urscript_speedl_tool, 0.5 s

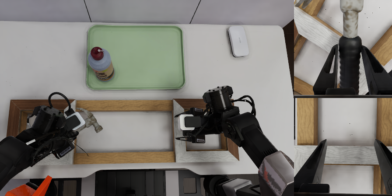R 145 761 71, -64 77 -2, -1 1 100, 66. L -201 776 50, 24 95 22, 59 4 -81, 33. Camera 873, 5 98 22, 100 -6 0

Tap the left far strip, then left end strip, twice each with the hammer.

speedl(in_tool([0.000, 0.000, 0.000, 0.00, 0.00, 0.00]), a=5) # right
rq_move(78) # right
speedl(in_tool([0.111, 0.073, 0.040, -0.20, 0.03, 0.45]), a=5) # left
rq_move(255) # left
